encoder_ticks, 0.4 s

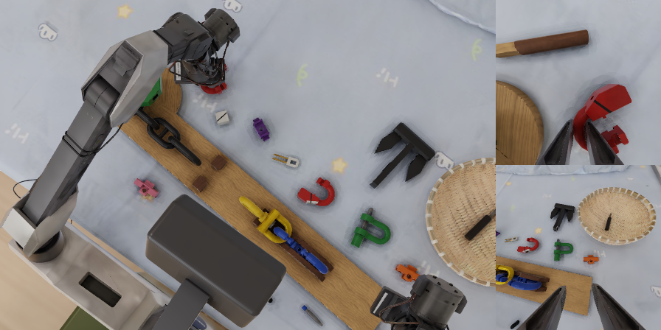R joints 11 74 -52 29 -5 2, 279 -295 189, 34 5 -94, 13 -99 -1, 34. L joints -6 132 -111 49 2 -44, 442 280 27, 2 -1 -100, 61 -79 2, 15. Camera 167 -38 1190, 15 11 -98, 58 -82 0
2171,2886,1458,2373,1987,2066,34,1976,3547,790,2600,2067,1546,15

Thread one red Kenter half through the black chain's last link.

2171,2886,1458,2373,1987,2066,35,1975,3559,806,2576,2067,1546,0
